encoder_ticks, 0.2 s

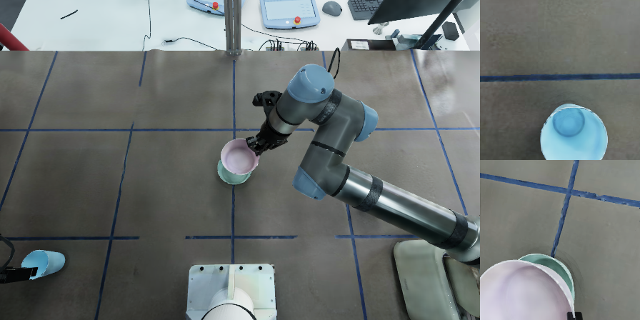R joints 37 -54 94 -77 124 55, 452 -83 137, -6 27 -96, 24 -93 -28, 2. L joints 4 -41 -125 -150 -86 -93, 121 563 121, 0 0 -100, -2 -100 0, 88. Camera 184 -22 786, 35 -1 -94, -1 -100 0
2471,1435,3112,1177,3463,2672,2,2098,1582,622,339,1072,995,88

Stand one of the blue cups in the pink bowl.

2455,1456,3119,1159,3451,2684,0,2098,1582,622,339,1072,995,88
